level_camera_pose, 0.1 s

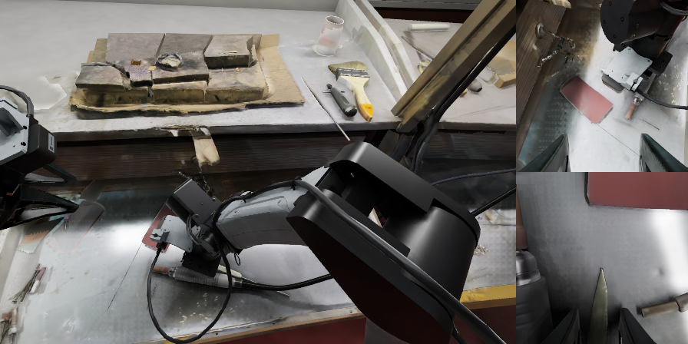R -69 606 200, -30 95 7, 23 0 97, 26. L -233 359 203, 65 71 27, 39 -1 -92, 45. Camera 622, 8 81 58, 99 -10 0
R483651300470595507523500597026 L442590301565571527539499408045

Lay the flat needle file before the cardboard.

R483653300470595507523500597025 L442590301565571527539499408046
